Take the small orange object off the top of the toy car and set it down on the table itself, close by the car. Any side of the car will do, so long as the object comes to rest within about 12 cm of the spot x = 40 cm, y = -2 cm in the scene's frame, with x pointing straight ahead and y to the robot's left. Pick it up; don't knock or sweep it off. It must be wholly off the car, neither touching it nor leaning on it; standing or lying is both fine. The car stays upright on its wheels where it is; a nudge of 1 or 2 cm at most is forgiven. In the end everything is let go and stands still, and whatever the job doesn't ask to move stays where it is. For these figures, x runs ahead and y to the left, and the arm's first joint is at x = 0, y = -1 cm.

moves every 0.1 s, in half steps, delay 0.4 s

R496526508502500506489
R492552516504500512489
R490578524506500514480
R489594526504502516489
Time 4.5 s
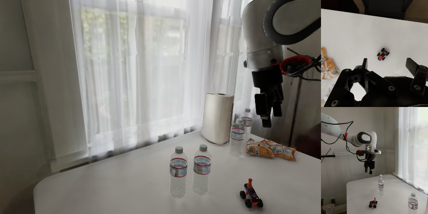C516 R585551384524597491428512432088e653464307

R490594524504502516490
R490596524504502516488
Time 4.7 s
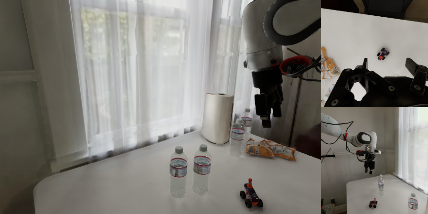C516 R584552384523597491428511432082e653464307

R490594524504502516489
R490592522504502516490
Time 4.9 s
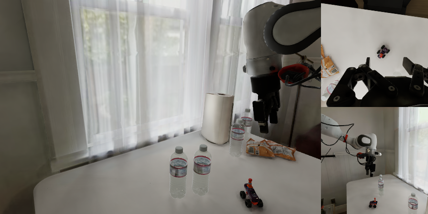C516 R584557386521598493427511432072e653464308

R490592520504500516489
R490594520504500518489
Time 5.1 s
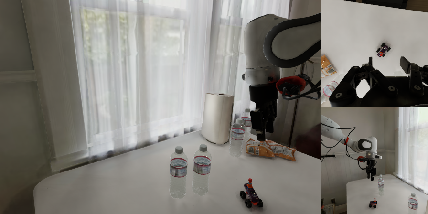C516 R583566388517598495427509433065e652464309

R492592518502500518489
R494586516502500516500
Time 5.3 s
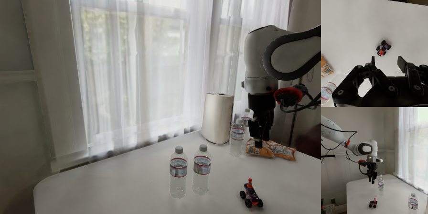C516 R582572389515599496426508433055e651464311

R498574514502500514500
R498560512502500514500
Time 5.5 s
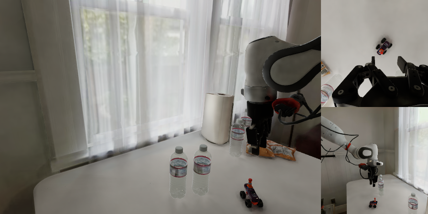C516 R581581391511599498426506433048e649464313

R496548510502500512500
R498536508502500510500
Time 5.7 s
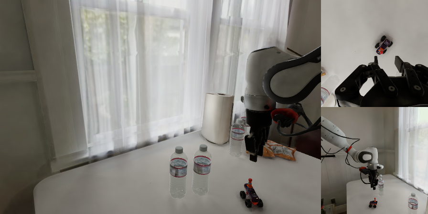C516 R580586392508600498425505434044e648465315

R498530508502498508500
R500524506502498506500
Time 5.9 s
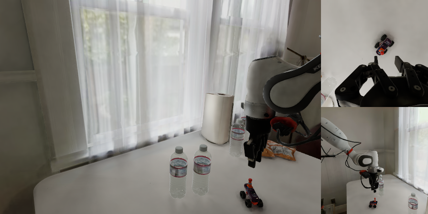C516 R580592392505600499425503434044e646465317

R500522506
R500520506
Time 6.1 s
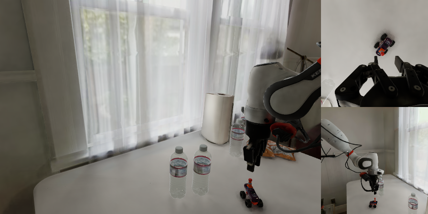C516 R580595393503600499425502434044e645465319

R500520508
R502520508
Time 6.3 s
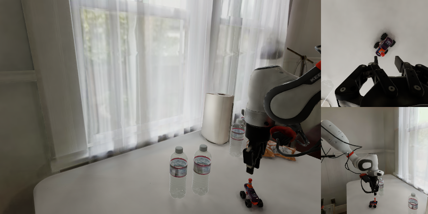C516 R580598393502600500425502434044e645466320

R502514508
R502508508
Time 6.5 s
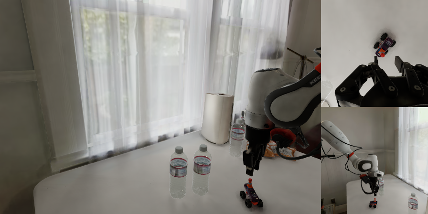C516 R580600393502600500425501434044e644466321

R502504508
R502500508
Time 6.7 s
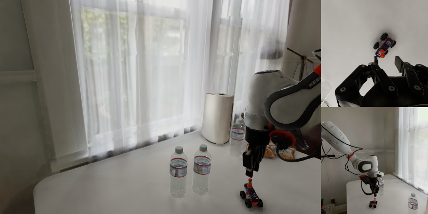C516 R580601393502600500425501434044e643466322

R502500508
R502500508
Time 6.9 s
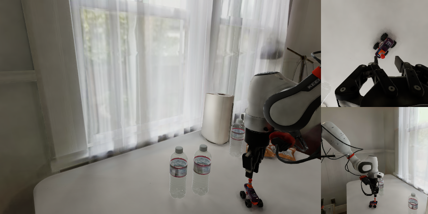C516 R580602393502600500425501434044e643466322

R502500508
R502500508
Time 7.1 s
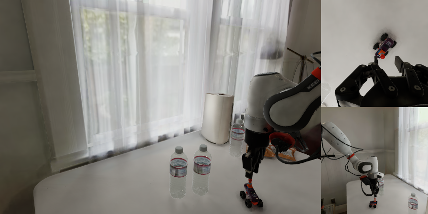C516 R580602393502600500425501434044e643466323

R504500506
R502502504
R502502500
hold
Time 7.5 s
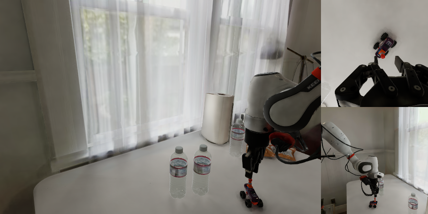C516 R579602393501600500425501434044e643466323

hold
hold
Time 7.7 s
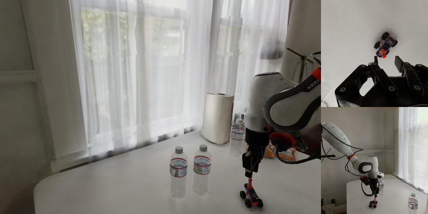C516 R580602394501600500425501433044e643466323

R498522500
R498546502
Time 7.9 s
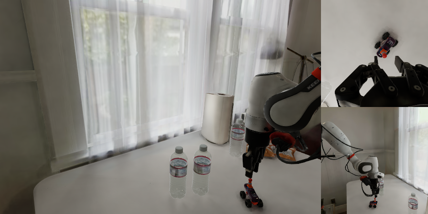C516 R580602394501600500425501433044e643466323

R498560502
R498566502
R498554504
R500538504
